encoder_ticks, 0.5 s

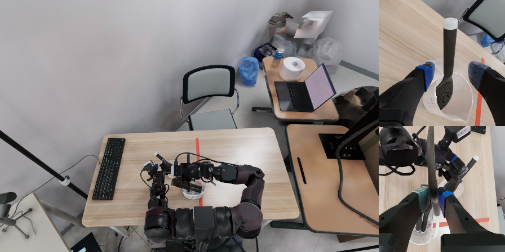R joints 66 19 -67 118 56 7 -59, 245 105 315, 25 68 -69, 95 -3 31, 9. L joints 0 -11 -4 95 -41 14 20, 376 208 160, 91 5 -42, 28 -81 51, 41. Camera -154 30 1267, 57 1 -82, -3 -100 -3
2804,2268,1280,3389,2685,2122,1374,9,2042,1928,2000,3131,1582,2206,2278,41

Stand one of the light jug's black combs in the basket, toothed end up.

2710,2291,1271,3381,2686,1948,1335,0,2050,1911,2022,3131,1562,2223,2263,42
